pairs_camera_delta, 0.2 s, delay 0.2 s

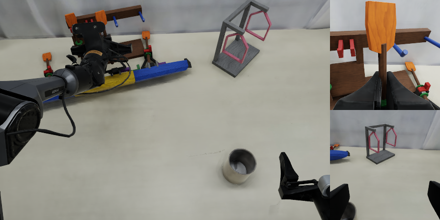R 294 96 542, -3 -71 70, 100 -8 -3, 100. L -170 -208 787, 3 -61 79, 100 -2 -6, 7. Camera 713, 2 -52 -85

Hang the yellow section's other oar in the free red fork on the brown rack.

R: position x=+0 y=+0 z=+0 rotation rx=+0.0 ry=+0.0 rz=+0.0 | L: position x=-4 y=+2 z=+3 rotation rx=-0.4 ry=-0.5 rz=-0.3 grip=-7
